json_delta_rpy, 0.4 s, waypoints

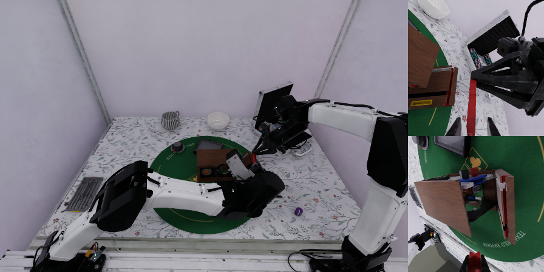R 340 -179 149, 0 66 -75, -10 -75 -66, 10. L 266 -162 155, 94 -26 -21, -1 -65 76, 25. Camera -167 -1 655, 76 2 -65, 2 -100 0

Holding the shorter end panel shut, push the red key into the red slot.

{"right": {"position": {"x": 0.1, "y": 0.0, "z": -0.4}, "rotation": {"roll": 0.3, "pitch": 0.0, "yaw": 0.0}, "grip": 0.00}, "left": {"position": {"x": 4.3, "y": -5.2, "z": -6.4}, "rotation": {"roll": 0.8, "pitch": 0.5, "yaw": -0.4}}}
